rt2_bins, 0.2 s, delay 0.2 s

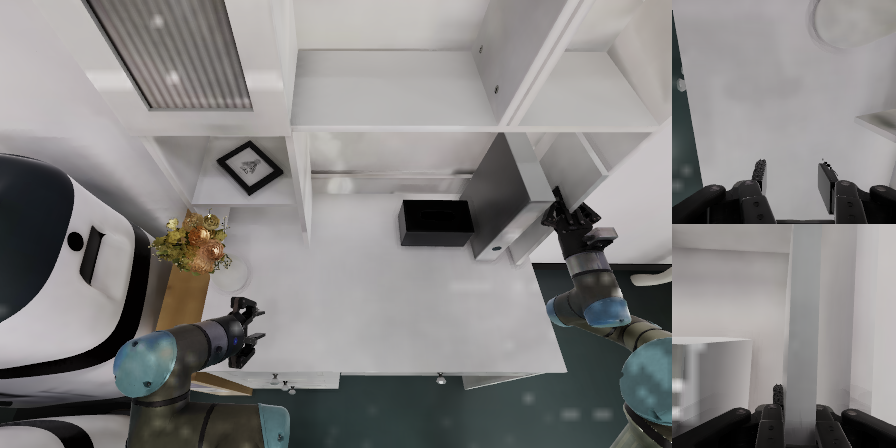R 793 -396 284, 100 1 8, 1 -100 3, 16. L 481 346 213, 40 -28 -87, 91 0 42, 45. Camera 303 175 951, 51 0 -86, 0 -100 0

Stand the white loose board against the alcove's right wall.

0 127 128 127 128 128 128 255 128 128 128 128 128 128 125
